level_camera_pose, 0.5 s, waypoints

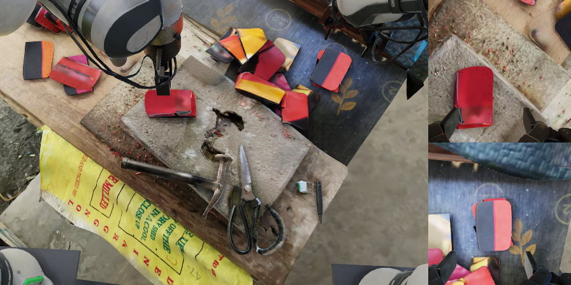R 329 752 539, 1 100 -1, 85 -1 -52, 88. L -80 762 457, -1 100 1, -2 -1 100, 85. Camera 876, 3 93 37, 100 -4 0
R582688385501600499585499448088 L480690364499600501498499600085

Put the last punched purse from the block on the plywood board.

R582688385501600499585499448089 L482692366499600501498499600086
